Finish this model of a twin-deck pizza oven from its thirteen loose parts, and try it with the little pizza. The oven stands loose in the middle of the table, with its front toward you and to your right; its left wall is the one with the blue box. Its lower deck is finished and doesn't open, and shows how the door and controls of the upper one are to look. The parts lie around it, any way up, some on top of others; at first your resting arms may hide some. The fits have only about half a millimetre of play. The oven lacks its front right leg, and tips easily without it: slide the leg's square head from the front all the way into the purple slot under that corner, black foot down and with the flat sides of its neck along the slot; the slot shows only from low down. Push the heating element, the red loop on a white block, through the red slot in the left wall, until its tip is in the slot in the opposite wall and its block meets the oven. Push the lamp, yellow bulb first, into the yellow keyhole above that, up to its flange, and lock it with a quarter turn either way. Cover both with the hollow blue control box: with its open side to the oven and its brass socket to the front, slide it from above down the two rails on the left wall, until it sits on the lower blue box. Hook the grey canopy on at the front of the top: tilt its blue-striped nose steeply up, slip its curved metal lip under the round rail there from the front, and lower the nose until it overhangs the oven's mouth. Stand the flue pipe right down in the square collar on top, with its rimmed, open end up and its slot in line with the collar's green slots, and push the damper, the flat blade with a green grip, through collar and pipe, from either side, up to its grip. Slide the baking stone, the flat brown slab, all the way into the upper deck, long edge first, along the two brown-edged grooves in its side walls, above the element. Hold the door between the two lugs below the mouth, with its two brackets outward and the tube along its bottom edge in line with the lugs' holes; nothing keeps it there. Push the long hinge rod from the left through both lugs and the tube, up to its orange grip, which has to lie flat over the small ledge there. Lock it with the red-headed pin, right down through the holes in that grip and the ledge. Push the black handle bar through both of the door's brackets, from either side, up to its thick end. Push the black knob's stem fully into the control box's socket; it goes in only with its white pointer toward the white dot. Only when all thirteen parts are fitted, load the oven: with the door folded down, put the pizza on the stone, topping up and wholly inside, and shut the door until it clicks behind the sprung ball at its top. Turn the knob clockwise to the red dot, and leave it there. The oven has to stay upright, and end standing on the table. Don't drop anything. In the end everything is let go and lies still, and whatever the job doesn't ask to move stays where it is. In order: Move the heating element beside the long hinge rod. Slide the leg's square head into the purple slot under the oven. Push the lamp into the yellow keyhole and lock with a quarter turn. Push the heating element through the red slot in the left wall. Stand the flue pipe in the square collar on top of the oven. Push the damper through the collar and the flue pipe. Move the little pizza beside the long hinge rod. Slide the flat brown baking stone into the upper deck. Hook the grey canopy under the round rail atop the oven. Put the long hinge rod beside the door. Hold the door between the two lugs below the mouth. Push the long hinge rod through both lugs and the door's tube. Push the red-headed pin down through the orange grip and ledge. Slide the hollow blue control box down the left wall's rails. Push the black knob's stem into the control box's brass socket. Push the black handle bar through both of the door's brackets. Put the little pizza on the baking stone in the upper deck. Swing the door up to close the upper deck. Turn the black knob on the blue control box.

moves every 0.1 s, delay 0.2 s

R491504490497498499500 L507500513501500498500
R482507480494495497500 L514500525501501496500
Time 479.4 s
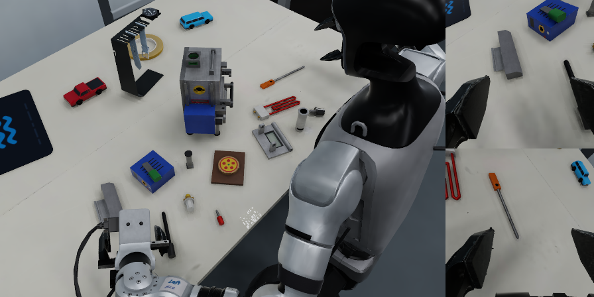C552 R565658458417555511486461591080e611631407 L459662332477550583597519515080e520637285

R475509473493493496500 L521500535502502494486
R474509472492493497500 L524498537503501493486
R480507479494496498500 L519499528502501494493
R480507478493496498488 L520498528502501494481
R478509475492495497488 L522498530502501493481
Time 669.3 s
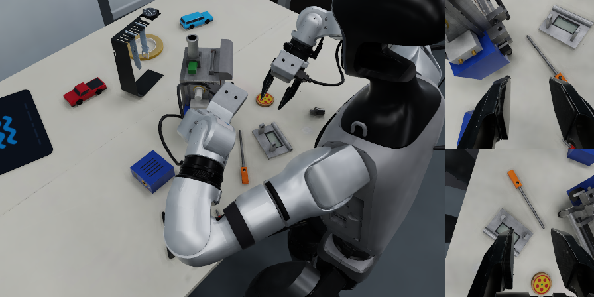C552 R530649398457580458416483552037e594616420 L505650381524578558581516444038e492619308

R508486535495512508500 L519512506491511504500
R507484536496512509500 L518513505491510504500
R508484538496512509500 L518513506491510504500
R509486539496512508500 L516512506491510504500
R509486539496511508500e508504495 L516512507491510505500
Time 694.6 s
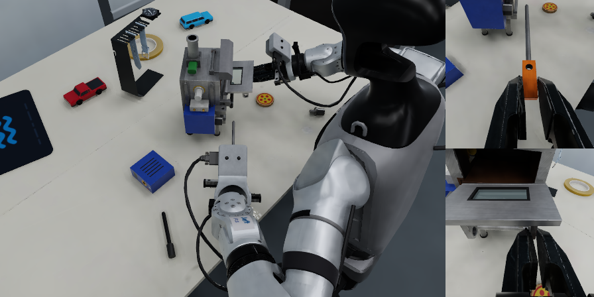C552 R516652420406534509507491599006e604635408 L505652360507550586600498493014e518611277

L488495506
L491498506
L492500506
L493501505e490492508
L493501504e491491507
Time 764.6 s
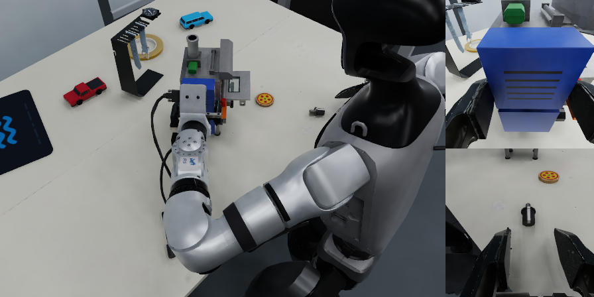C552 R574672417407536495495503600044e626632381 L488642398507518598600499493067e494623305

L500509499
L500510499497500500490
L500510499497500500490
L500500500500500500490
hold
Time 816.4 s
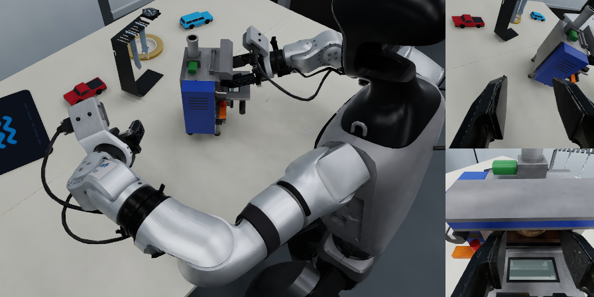C552 R502643411405530503504502600053e588639411 L458627363504538592591460513044e499605294

hold
R503499503 L507503510501501505500
R506499506 L514506521502502510500
R510499508499500502500 L522504527504504515500
R511498508498500503500 L522498526506505518500
R516497513497500505500 L522498522506506520500
R520495517497501507500 L521497520506506521500
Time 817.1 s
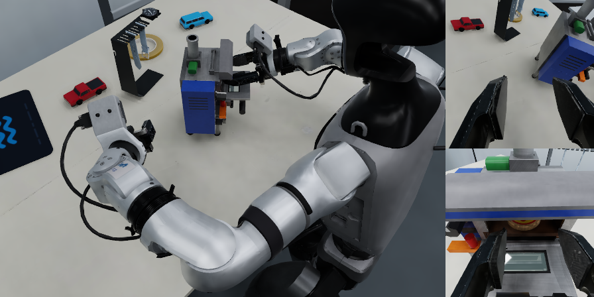C552 R505644414405530503504503600053e592639410 L463631368500539592596474511044e500605293

R525495523495502511500 L520499516505506523500
R528494526494503514500 L520499515505506523500
R529495526495505518487 L520500513506507523500
R530496524496505521487 L521502511505507523500
R529504517500505522471 L521503510505507523495
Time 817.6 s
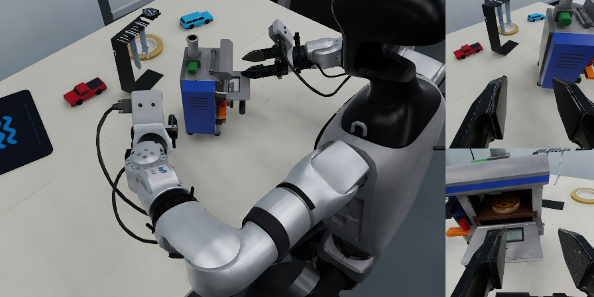C552 R516644422401516504506514599047e603641403 L472630375496532595600506503044e501604291

R529512512504505521477 L521502510505506522495
R518523498509502515470 L519502508504506520495
R508530486512499509480 L518503506503505518500
R501533479512497504494 L515503505503505515500
R489532478510495501500 L516503505503505516500
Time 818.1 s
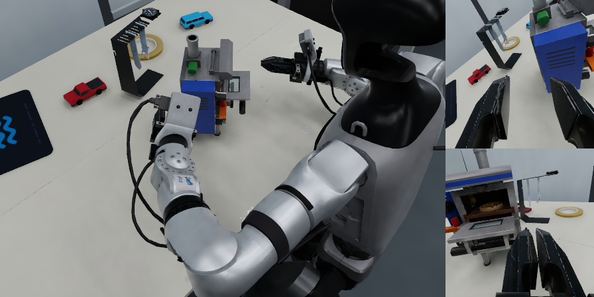C552 R525650426401487510509513599000e605648391 L480631378493526596593538497038e501607291

R478529478508494499500 L517504506504505518500
R481522482505495498500 L515503504503505513500
R485518486502496497500 L516503504503505514500
R486513489501497498500 L517504504503505517500
R480509491500497499500 L520505506503506520494
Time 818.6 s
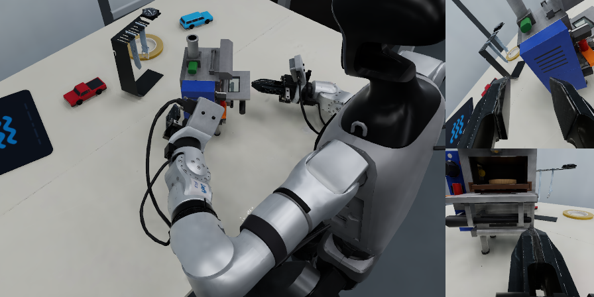C552 R519660421401485505504502600000e597653388 L485632380493520598581558494038e501610291

R478508493 L520506505503506521494
R482504494 L519506505503506522495
R488502493 L520505505504506522500e501518500
R497495493499498494500 L520505506503506522500e502518501
R503489492499498491500 L519503506504506522500
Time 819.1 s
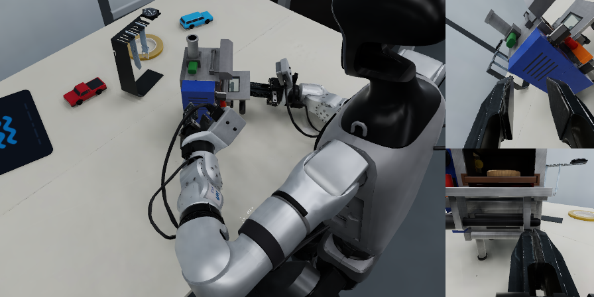C552 R512661420401486504504502600000e593653390 L493635382495514599558581491031e501615291

R505483490499497489500 L518501507504506523500
R503481490498498489500 L520503507504507522500
R500481491498498489500 L520504508504507522500
R499481492498498488500 L520504508505506522500
R497482494498499488500 L519506512505506522500
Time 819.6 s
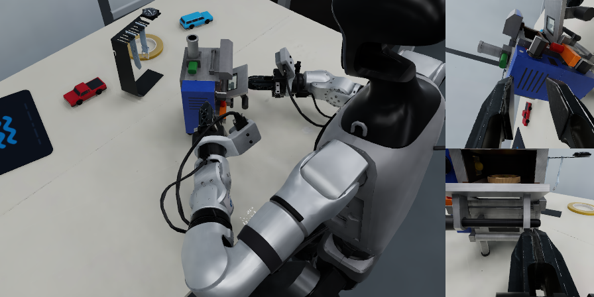C552 R514655420400503503503500600000e599649394 L500637385499509600527596492031e501622293

R495483494498499488500e496492516 L517506515504506522500
R493486495497499488500e490493517 L512505511502504515500
R493488496497499487500 L508504505500502507500
R494493496498499488500 L506501501
R495497496498500490500 L506499501
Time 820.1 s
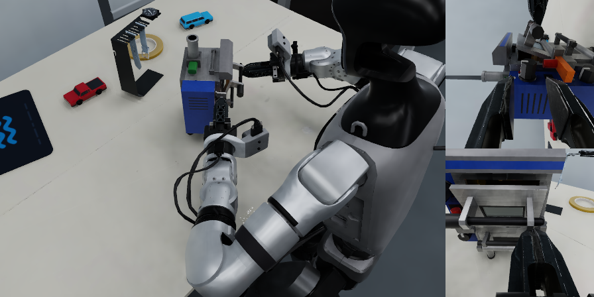C552 R511646419402520503503501600000e598645402 L506640389503506600501600494031e501628296

R496500497498500493500 L506498501
R496501498498500494500 L506498501
R497499499499500497500 L505498501
R497498499 L504498501
R498498499 L503498501
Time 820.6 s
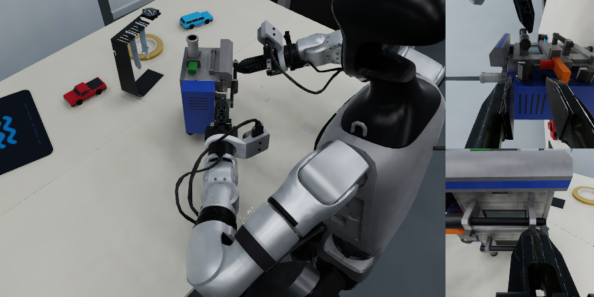C552 R510646419405532502503502600000e594642407 L506640389504506600501600494031e501628296

R498497499 L501499500
R498497499
R498498499
R502499499
R505501499
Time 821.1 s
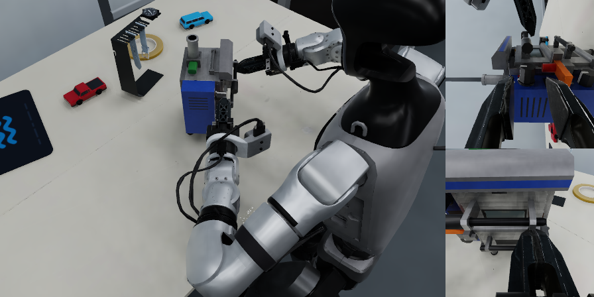C552 R510646419406533503504502600000e594642407 L507640389504505600501600495031e501628296

R510500499
R513500499
R513500499
R511499499
R510500499
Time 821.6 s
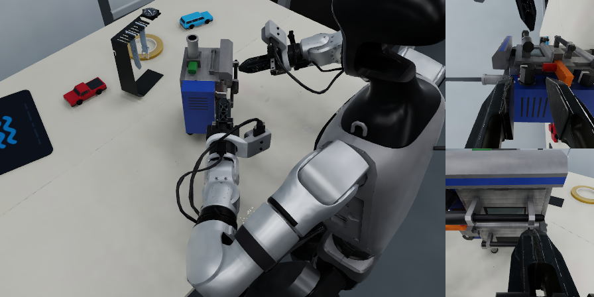C552 R513645419405530503504502600000e597642406 L507640389504505600501600495031e501628296

R511501499
R511502499
R509502499
R506502499
R504503499
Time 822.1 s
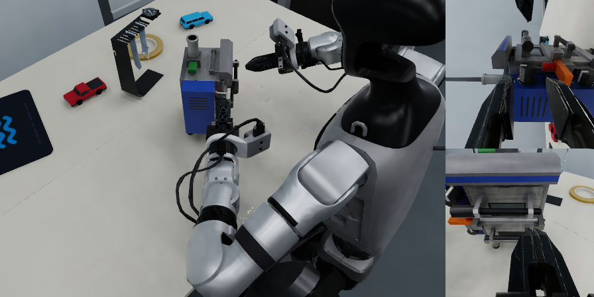C552 R516644419405530503503502600000e600641405 L507640389504505600501600495031e501628296

R503504500
R503505500
R503505500
R502505500
R502504500
R501503500
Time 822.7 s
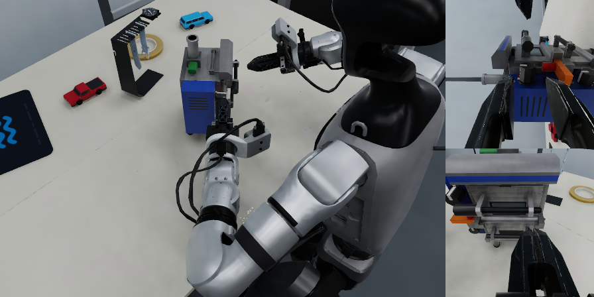C552 R517643418405530502503502600000e601641405 L507640389504505600501600495031e501628296

R501502500
hold
hold
hold
hold
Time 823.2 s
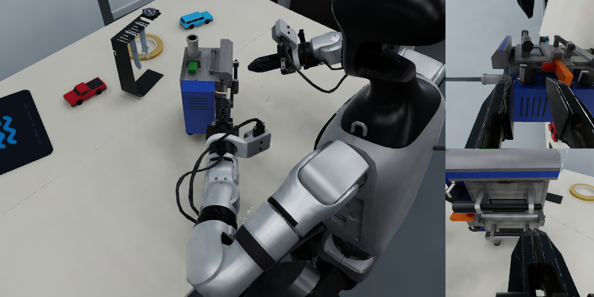C552 R517644418405531503503502600000e601641405 L507640389504505600501600495031e501629297

L501499507
L502499513500501500500
L502500511
L501502509
L501502509
L501500510
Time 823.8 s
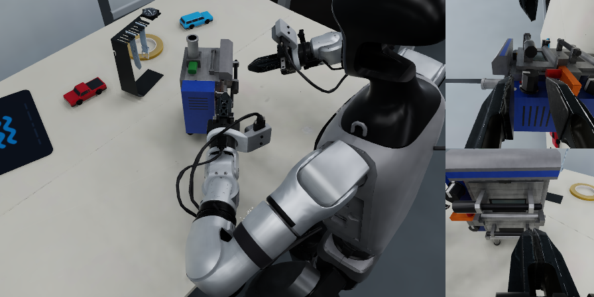C552 R517644418405531502503502600000e601641405 L508639392506505600502600495031e500631299

L500501508
L500501507
L500500506
L500500504
L500500502500500501492
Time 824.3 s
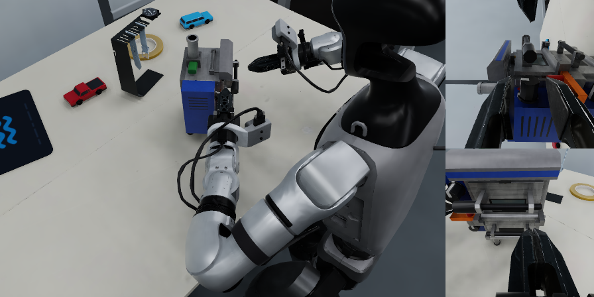C552 R517644418405531502503502600000e601641405 L508640396506505600502600495031e500633302

L501500502501500501492
L501499502501500501495
L501498501
hold
hold
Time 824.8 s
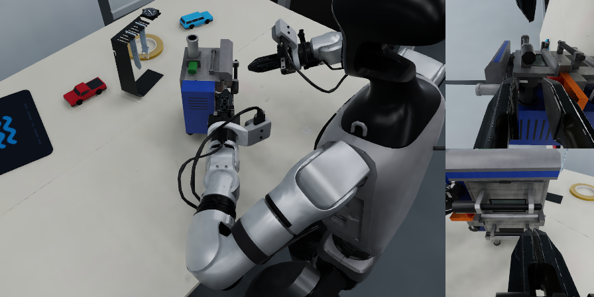C552 R517644418405531502503502600000e601641405 L508640396505505600501600495023e500633303

L501499500500501500490
L501499500500501500490
L501500500500500500494
L500500500500500500495
L500500500500500500495
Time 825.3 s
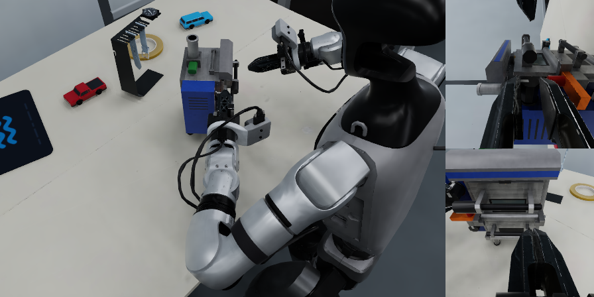C552 R517644418405531502503502600000e601641405 L508640396505505600501600495018e499632303

L501500500500500500505
L499500500493500500500
L499500500485500500500
L499501500480500500500
L499500500479499500500
L499500500480499500500
L498500500480499500500
L498500500480499500500
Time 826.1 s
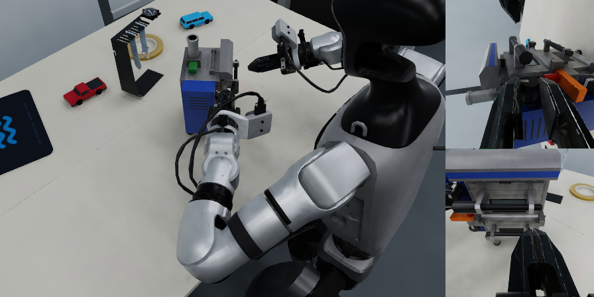C552 R517644418405531502503502600000e601641405 L508641397506532594498595468018e496628305

L498500500479499500500
L498500500479498499500
L498500500480498499500
L498501500480499500500
L497502499479499500500
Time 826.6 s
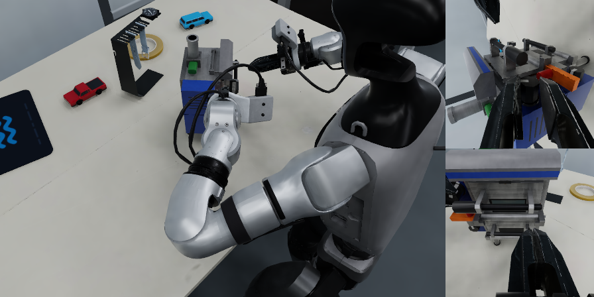C552 R517644418405531502503502600000e601641405 L508641397505561579497579439018e492622312

L497503499479499500500
L496503499479498500500
L496503499478498500500
L496502499478498500500
L496502499480497499500
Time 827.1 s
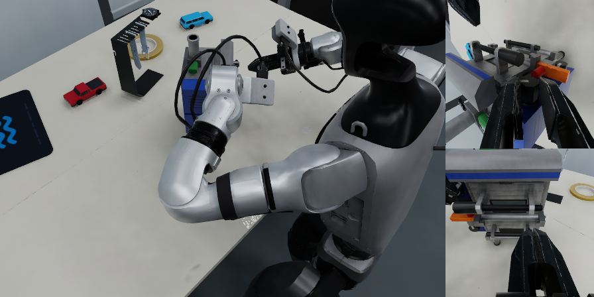C552 R517644418405531502503502600000e601641405 L508642397504582556495557418018e490617323

L496502500483497499500
L497501500490498499500
L497500501496499499500
L498499501
L498499501
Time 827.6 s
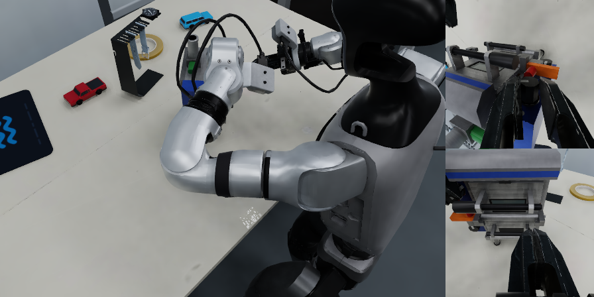C552 R517644418405531502503502600000e601641405 L508643396504592538495538408018e490613332

L497499501
L497499501
L498499501
L498499501
L498499501
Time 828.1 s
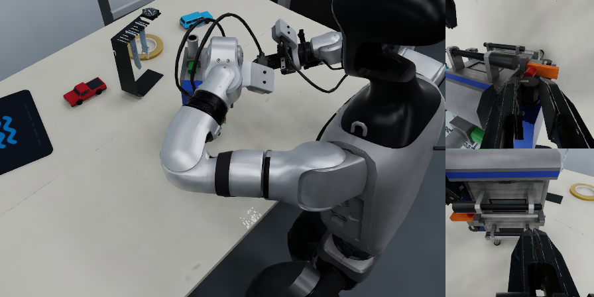C552 R517644418405531502503502600000e601641405 L508643396504593537495537407018e490612332

hold
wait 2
L500500500
hold
L500500500500500500514
L500500500500500500511
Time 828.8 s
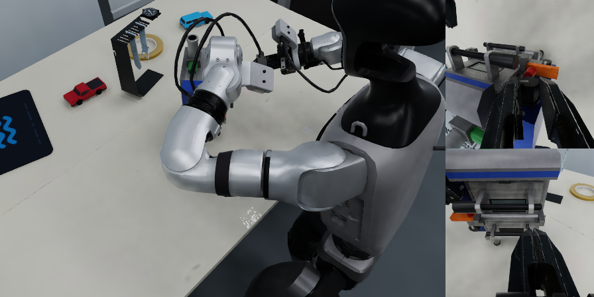C552 R517644418405531502503502600000e601641405 L508643396505593537496537407018e490612332

L501500500500501500506
hold
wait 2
L500497499
L500495497
L500488495e499483494
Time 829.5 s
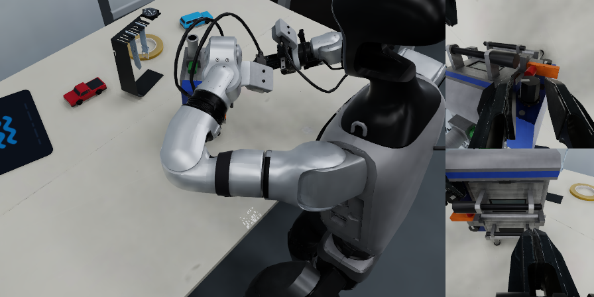C552 R517644418405531502503502600000e601641405 L508643396505593537496537407028e490611331

L501483493e499479493
L502480490
L504480488
L503484492
L503492496
